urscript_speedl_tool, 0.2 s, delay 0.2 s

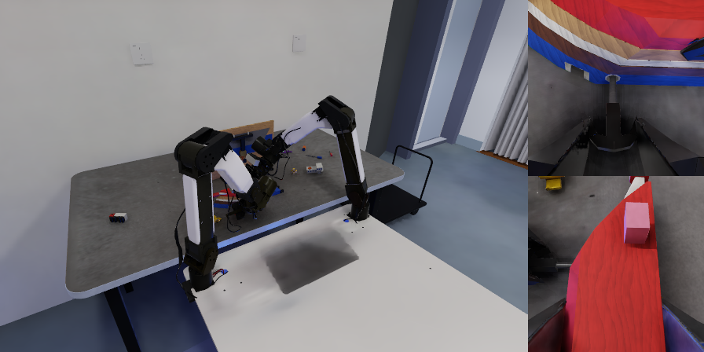R -71 618 975, -61 71 -35, -50 0 86, 54. L -78 650 887, -31 67 67, 86 -10 50, 30. Camera 666, 0 49 87, 100 0 0

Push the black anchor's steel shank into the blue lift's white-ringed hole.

speedl(in_tool([-0.003, 0.002, 0.001, 0.00, 0.00, 0.00]), a=5) # right
rq_move(217) # right
speedl(in_tool([0.008, 0.001, 0.010, 0.00, 0.00, 0.00]), a=5) # left
rq_move(187) # left
